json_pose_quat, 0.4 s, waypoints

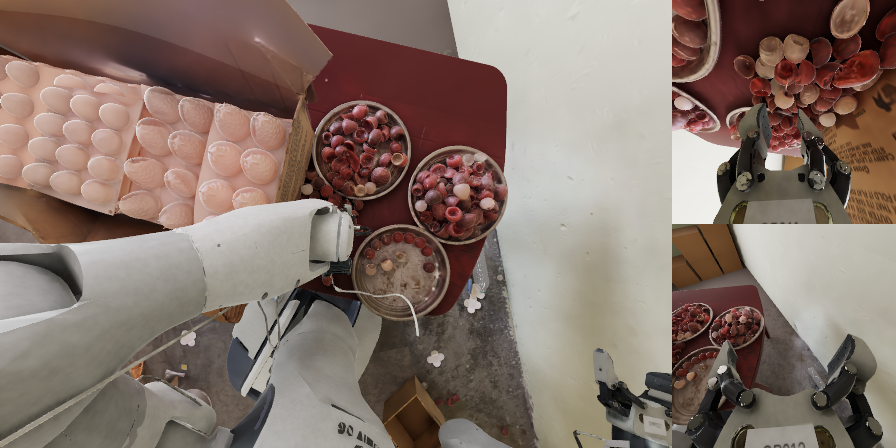R 456 -350 297, 92 25 -29, 25 -97 -2, 126. L 387 199 78, 16 -3 -99, -50 86 -11, 36. Camera 389 200 704, -3 -2 -100, 53 -85 0
{"right": {"position": [0.456, -0.350, 0.297], "rotation": [0.083, -0.798, -0.097, -0.589], "gripper": 0.126}, "left": {"position": [0.387, 0.199, 0.078], "rotation": [0.073, -0.261, 0.962, -0.038], "gripper": 0.036}}

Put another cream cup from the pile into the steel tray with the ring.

{"left": {"position": [0.394, 0.198, 0.040], "rotation": [0.077, -0.261, 0.961, -0.038], "gripper": 0.032}}
